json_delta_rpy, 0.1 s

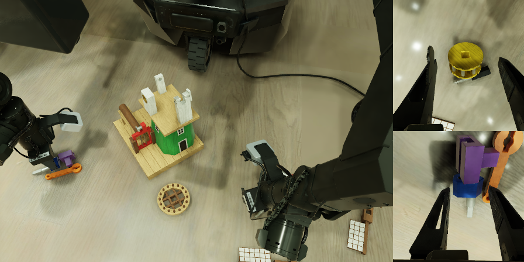R 273 -269 36, 0 0 -100, 76 65 0, 41. L 247 238 49, -33 -21 -92, -55 84 1, 62. Camera 516 163 642, -56 -14 -82, -25 97 0

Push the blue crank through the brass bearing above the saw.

{"right": {"position": {"x": 0.5, "y": 0.4, "z": -1.4}}, "left": {"position": {"x": -0.6, "y": -0.2, "z": -1.7}}}
